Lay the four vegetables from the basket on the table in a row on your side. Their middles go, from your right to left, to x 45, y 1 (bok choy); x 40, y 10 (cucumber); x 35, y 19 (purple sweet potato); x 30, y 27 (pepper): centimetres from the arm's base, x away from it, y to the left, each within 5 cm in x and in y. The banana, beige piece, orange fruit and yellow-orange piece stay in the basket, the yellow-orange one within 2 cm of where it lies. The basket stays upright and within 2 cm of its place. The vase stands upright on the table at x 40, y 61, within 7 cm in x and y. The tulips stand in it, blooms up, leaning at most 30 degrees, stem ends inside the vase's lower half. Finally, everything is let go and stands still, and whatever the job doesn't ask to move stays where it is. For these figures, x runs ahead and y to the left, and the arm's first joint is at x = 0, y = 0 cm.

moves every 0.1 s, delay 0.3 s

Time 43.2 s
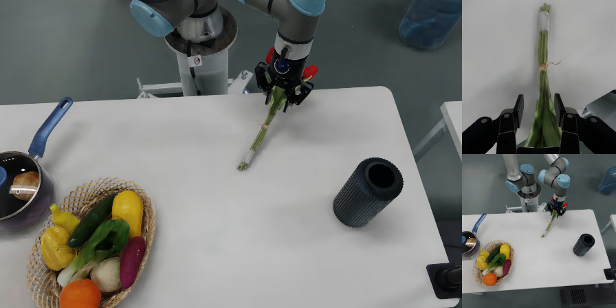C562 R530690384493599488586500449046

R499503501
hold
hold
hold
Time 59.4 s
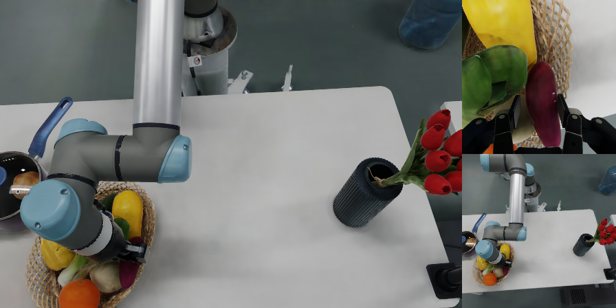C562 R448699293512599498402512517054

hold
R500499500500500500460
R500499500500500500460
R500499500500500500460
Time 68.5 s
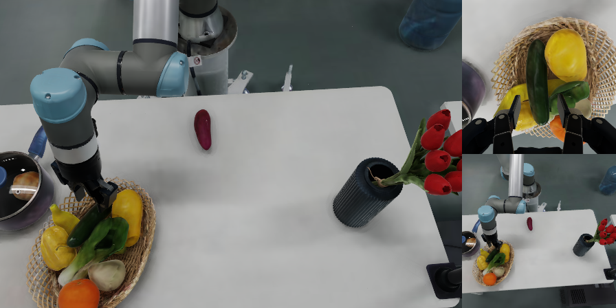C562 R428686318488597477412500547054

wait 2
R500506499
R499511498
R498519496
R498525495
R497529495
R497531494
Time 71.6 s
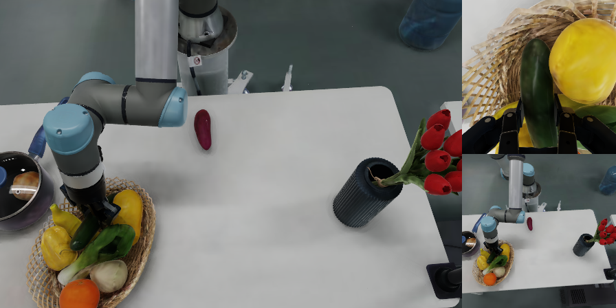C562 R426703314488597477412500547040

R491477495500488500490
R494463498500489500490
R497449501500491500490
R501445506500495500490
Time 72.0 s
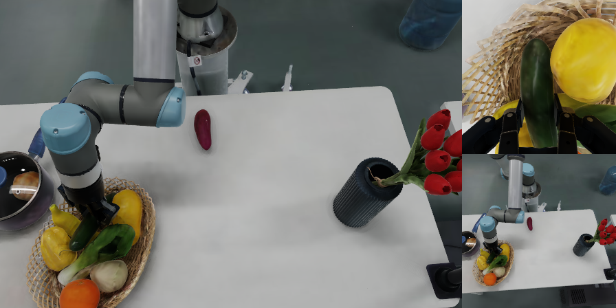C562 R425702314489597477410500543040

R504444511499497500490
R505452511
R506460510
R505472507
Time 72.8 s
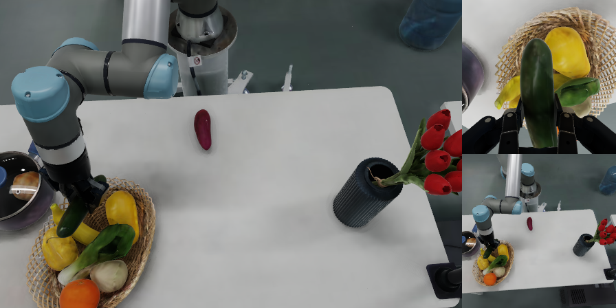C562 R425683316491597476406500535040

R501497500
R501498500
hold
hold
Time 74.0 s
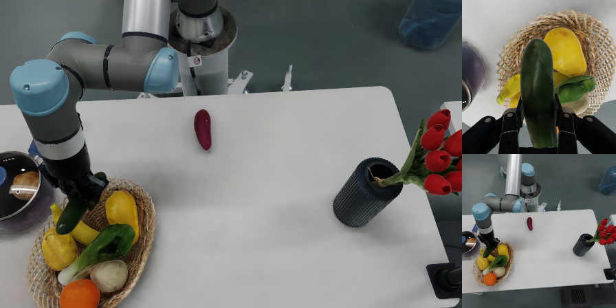C562 R426680317491597476406500535040

R536499570514488499490
R542504582517486499490
R546509589518485499490
R547518592519485499490
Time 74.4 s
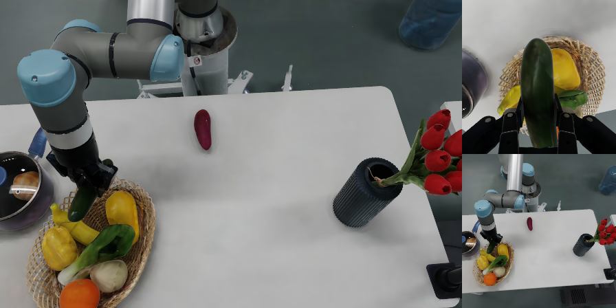C562 R432680328493598483404498529040

R547526593519485499490
R545535590518485499490
R544542588517486499490
R539549578514487499490
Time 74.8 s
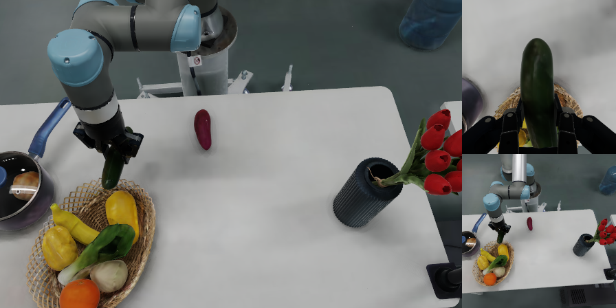C562 R443682349495600497401496517040

R534554569512489499490
R526557554509492499490
R520558541506495499490
R513551527504497500490
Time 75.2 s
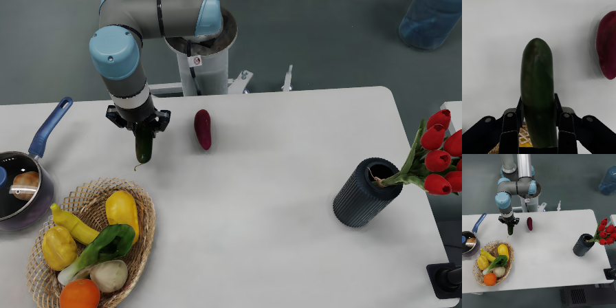C562 R452691367496600509400495506040

R508544517503498500490
R505530510
R502519505
R501511503
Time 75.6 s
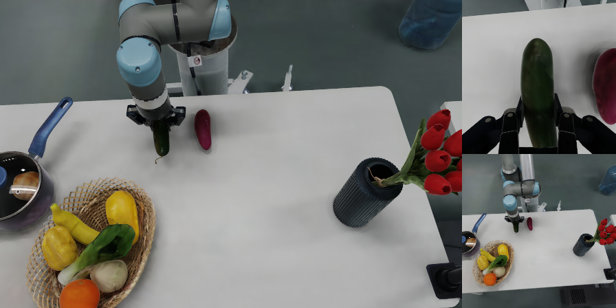C562 R458704377496599514400496500040

R500506502
R500504501
R500502501
hold
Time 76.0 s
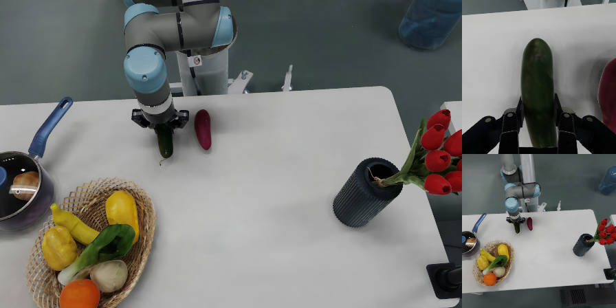C562 R459710379496599515400496500040

hold
hold
hold
R500500500500500500540
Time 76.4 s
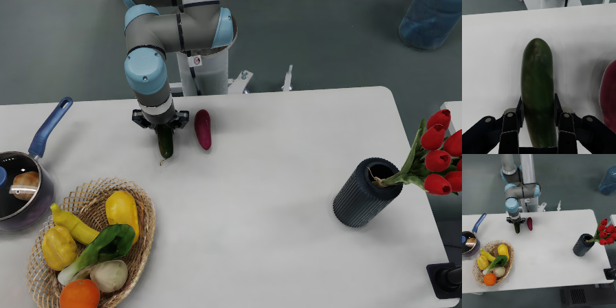C562 R459711379496599516400496500040

R500500500500500500540
R500500500500500500540
R500500500500500500540
R500493499500500500539
R500486498500500500524
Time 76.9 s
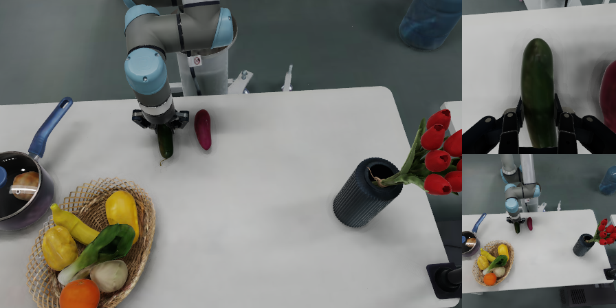C562 R459711379496599516400496500044

R501470497499500500509
R501455494499500500508
R496440483499498500500
R490429473498497499500
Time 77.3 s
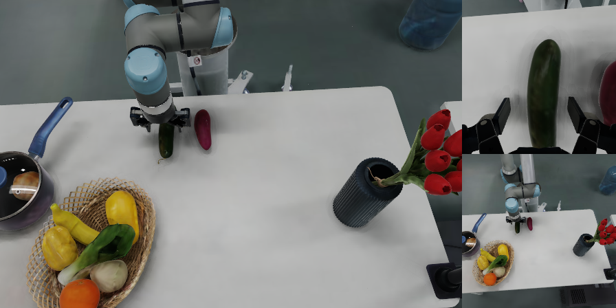C562 R459709380496599516400496500087

R476436453497493499500
R464447436496489498500
R454461423496486498500
R447473415496485498500
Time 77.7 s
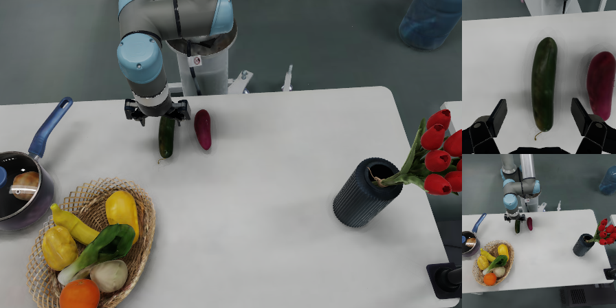C562 R458695375496599515400496498087

R444480410496484497500
R442484408495483497500
R441485407495483497500
R441486407495483497500
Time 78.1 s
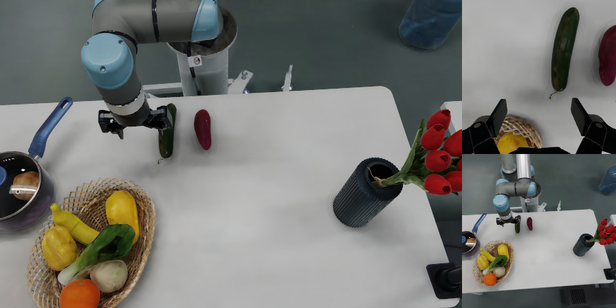C562 R449687359496599512401498488087

R441487407495483498500
R441488407495483498500
R443493409495484498500
R444497412495484497500
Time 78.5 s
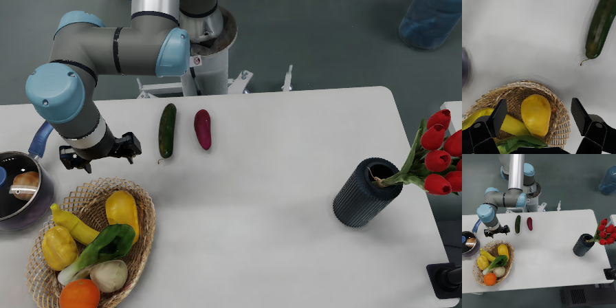C562 R435683337497600508403499474087

R450505421496486498500
R455512430496487498500
R465516445497490498500
R473518458498493499500
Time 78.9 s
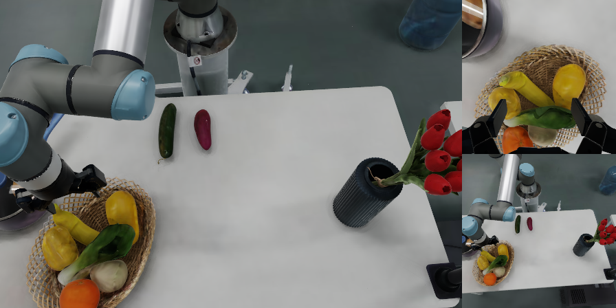C562 R421681315499600503408500461087

R482514473499496499500
R489509484
R494505492
R496502496
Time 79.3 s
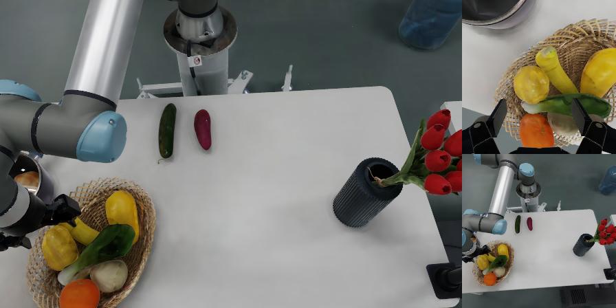C562 R412685299500600501412500452087

R498501498
hold
hold
hold
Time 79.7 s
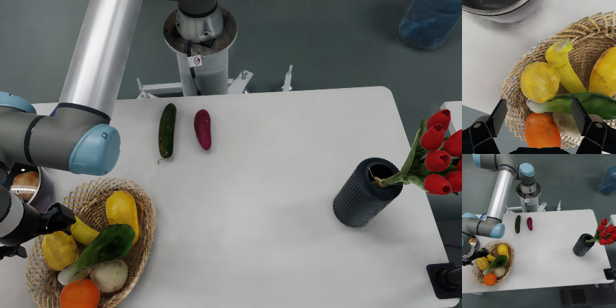C562 R410686297500600500413500451087

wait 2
R500506501
R500513501
R500522501
R500529500
R500534500
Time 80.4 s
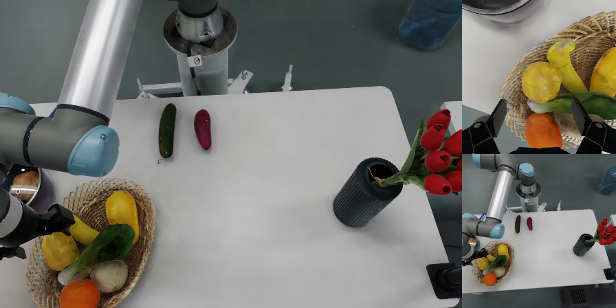C562 R410686297500600500413500451087

R500537500
R500535501
R500534501
R500525501
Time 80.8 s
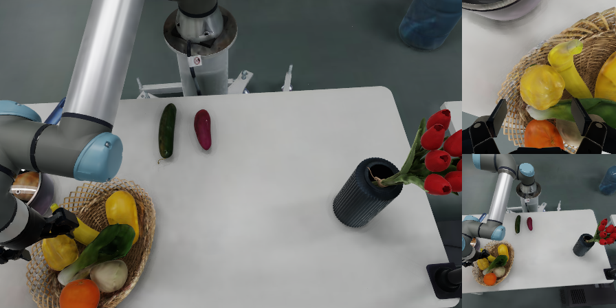C562 R410692297500600500413500451087

R500517501
R500510500
R500505500
R500503500
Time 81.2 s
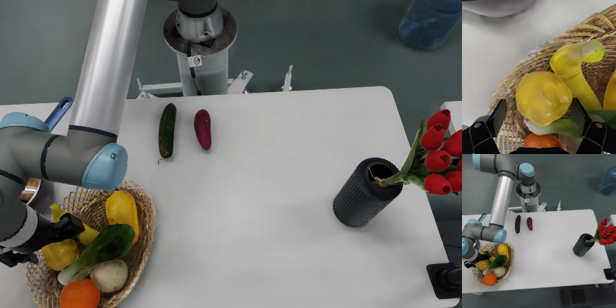C562 R410700297500600500413500451087

hold
hold
hold
hold
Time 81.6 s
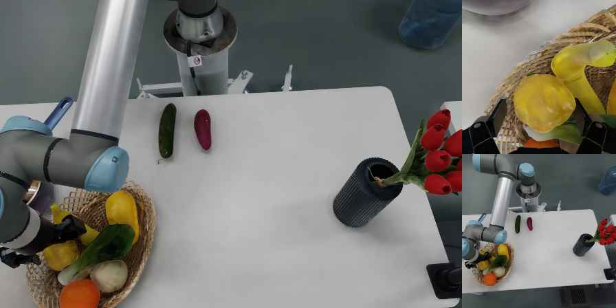C562 R410702297500600500413500451087

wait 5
R500498499499500500460
R500499500500500500460
R500499500500500500460
hold
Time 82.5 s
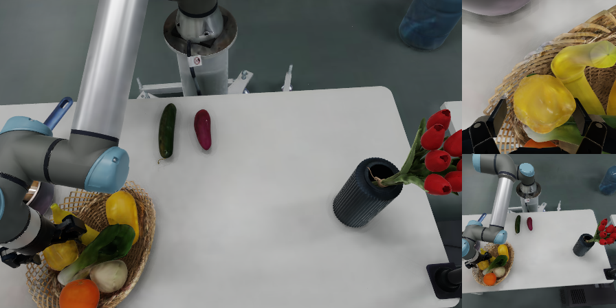C562 R410702297500600501413501451087

R500499500500500500460
R500499500500500500460
R500492500500500500460
R500486500500500500460
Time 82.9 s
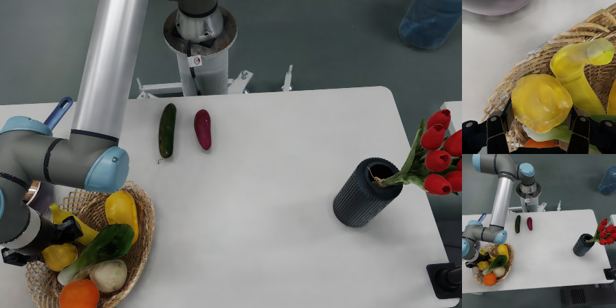C562 R410702297500600501413501451066

R502469501
R504455503
R508444506
R512437509
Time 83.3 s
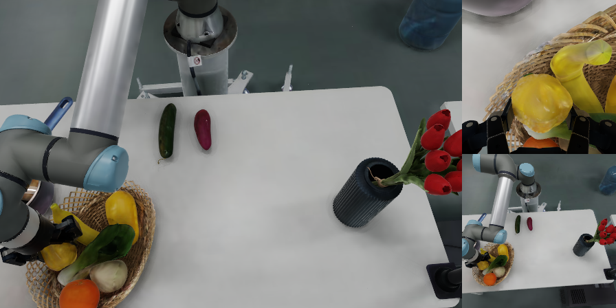C562 R410700297500600501413501451066

R512444510
R511452509
R508468507
R506480504
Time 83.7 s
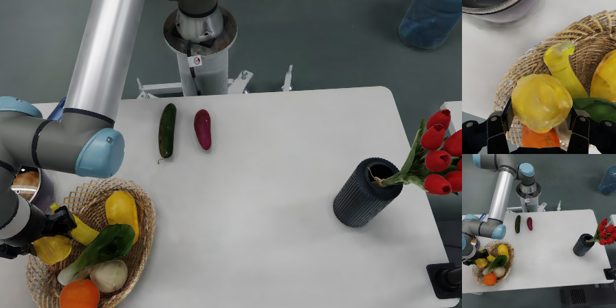C562 R411688299500600501413501452066

R504490502
R502495501
R501498500
hold
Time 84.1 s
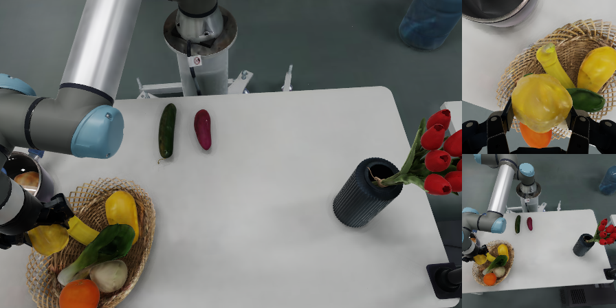C562 R413679300500600500413501452066

hold
hold
hold
R506500504499500500490
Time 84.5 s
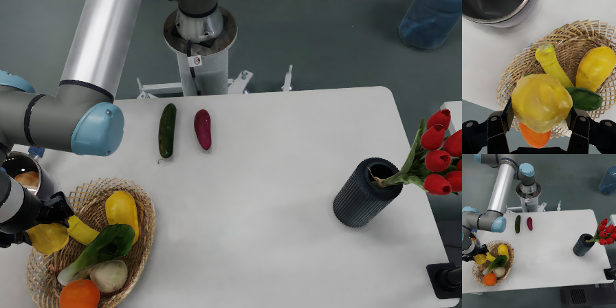C562 R414678301500600500413501451066

R511500508
R523499519497501499490
R533498528495502498490
R548497541493504497490
R560496551491505496490
R570496560490505496490
R576497566490506495490
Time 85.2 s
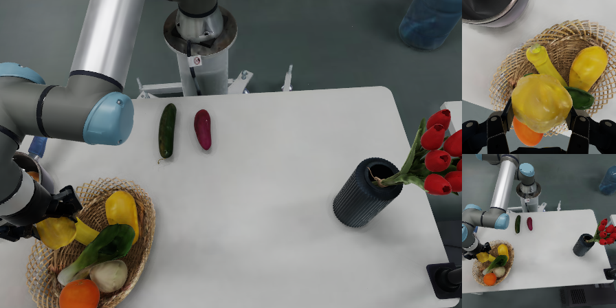C562 R418677304501600498412500452066

R579500570489506495490
R581503571489506495490
R582507572489506495490
R582510572489506495490
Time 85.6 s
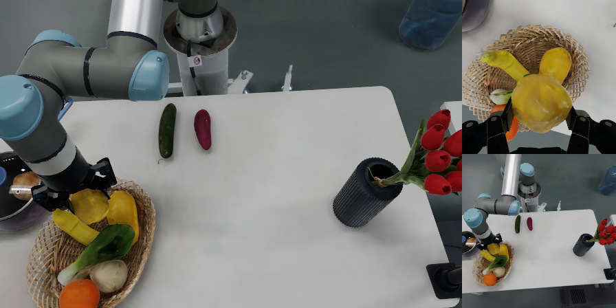C562 R437676319504599489410499457066

R582513572489506495490
R581516572490506495490
R580519572490506496490
R580522571490505496490
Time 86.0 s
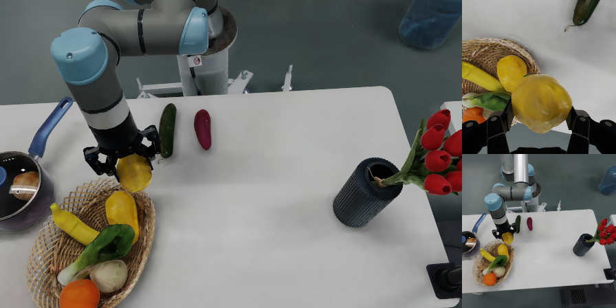C562 R455677334507598480408499461066

R579525571490505496490
R579526571490505496490
R577528569490505495490
R576530568490505495490
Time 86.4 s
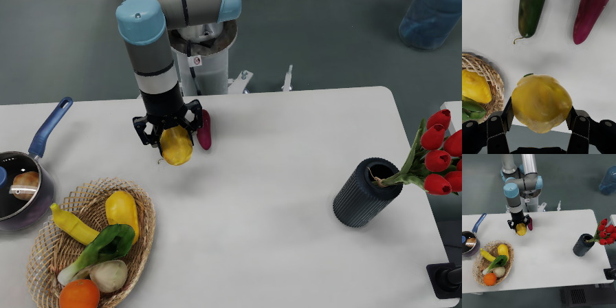C562 R478681353510595470406499466066

R568536562491505496490
R561543556492505496490
R547549544494504497490
R535554533496503498490
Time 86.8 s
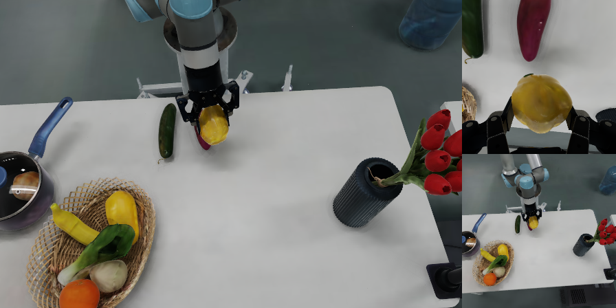C562 R497688369512592462405499470066

R521549522498502499490
R512543514
R505530508
R502520505
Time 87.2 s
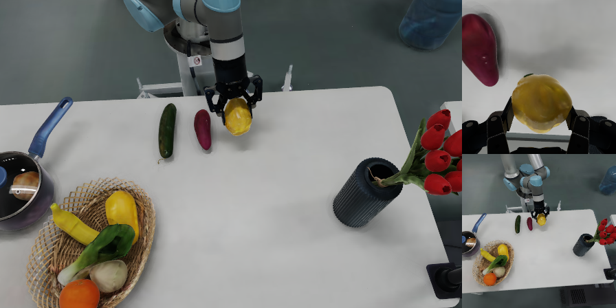C562 R509699379513589457404500473066

R500511503
R499506502
R499504501
R499503501
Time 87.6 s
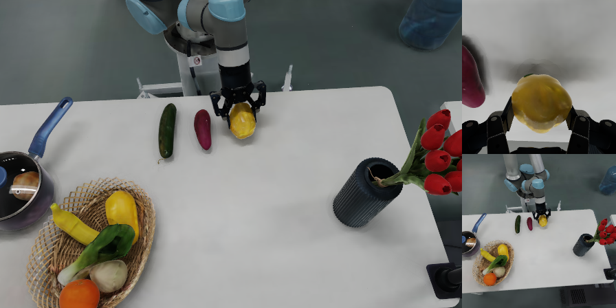C562 R510706380513589457404501473066

R499502501
hold
hold
hold
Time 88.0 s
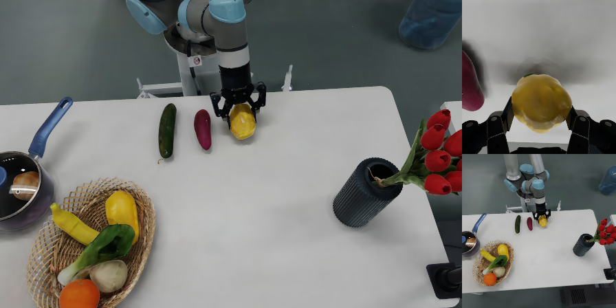C562 R510707380512589457404500473066

hold
R500500500499500500521
R500500500499500500521
R500500500499500500521
R500500500500500500521
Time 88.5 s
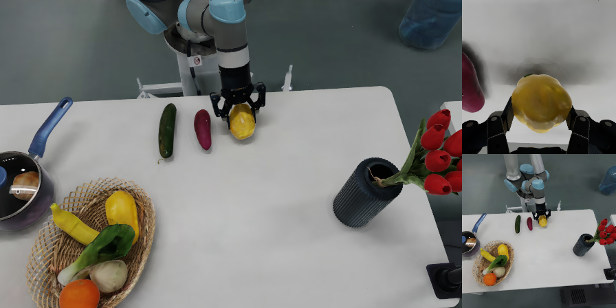C562 R510707381512589457404500473066

R499493501500500500515
R499486503
R498469507
R497455510
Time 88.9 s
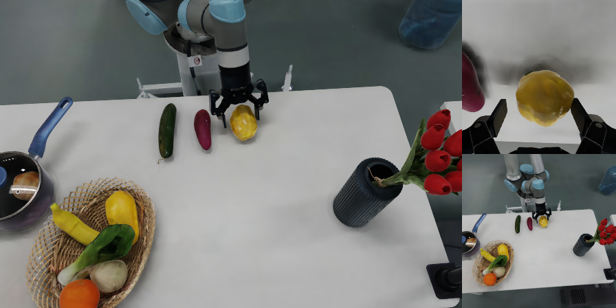C562 R510707381512589456404500473087

R486441501502504499500
R475432490504509498500
R460442467507517497500
R448454448510523497500
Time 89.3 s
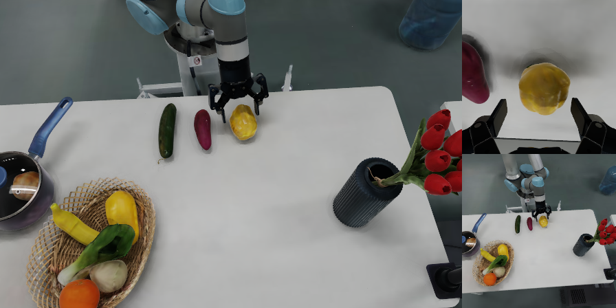C562 R509701382512589456404500473087

R439468432511527496500
R434479422513530496500
R431486417513531496500
R430489414513532496500
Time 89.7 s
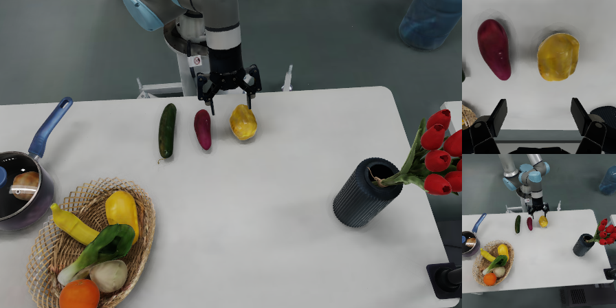C562 R500686374508592461401503488087

R429491413513532495500
R429492413513532495500
R429492412514532495500
R429492413514533495500
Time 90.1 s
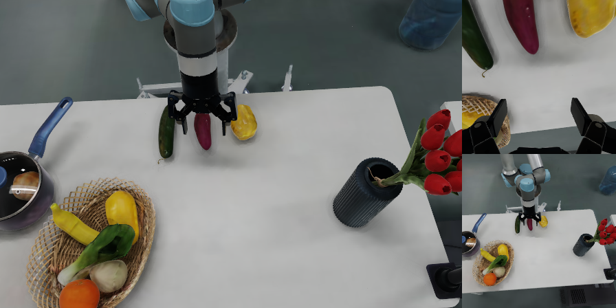C562 R486683356502595468401506511087

R429493413514533496500
R430493413514533496500
R432497415513532496500
R433501418513531496500
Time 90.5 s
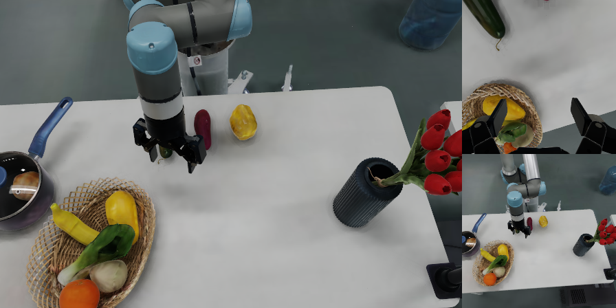C562 R467681333498598481409507541087

R440508426511528496500
R446515434510525496500
R458518449508520497500
R468519462506515498500
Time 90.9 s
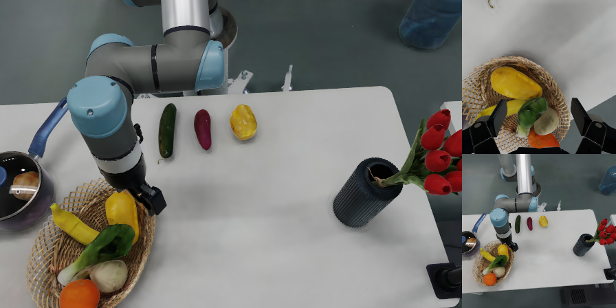C562 R451680312498600492424504564087

R479515476504510499500
R487510486503506499500
R493505493502503499500
R496502496
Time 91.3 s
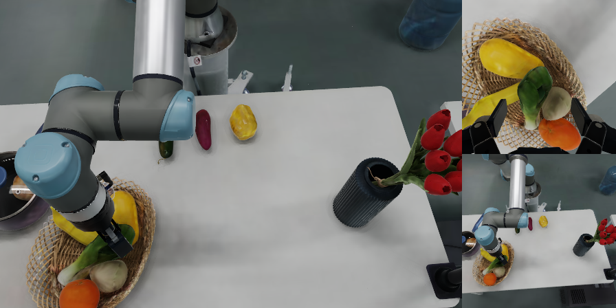C562 R442684301499600498434501575087

R498501498
hold
hold
hold
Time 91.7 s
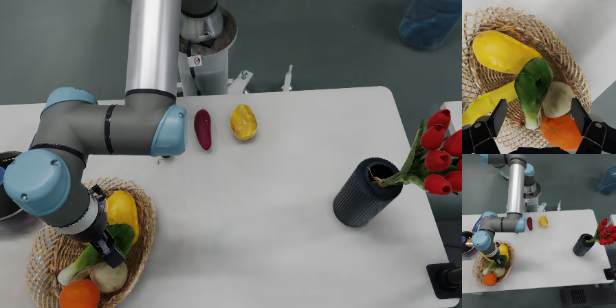C562 R440686298500600500437500577087

hold
hold
R500506501
R500513500
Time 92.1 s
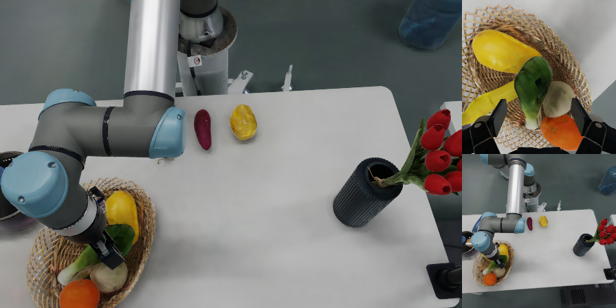C562 R439686298500600500437500578087

R500522500
R500529501
R500533501
R500536501
R500535501
R500533501
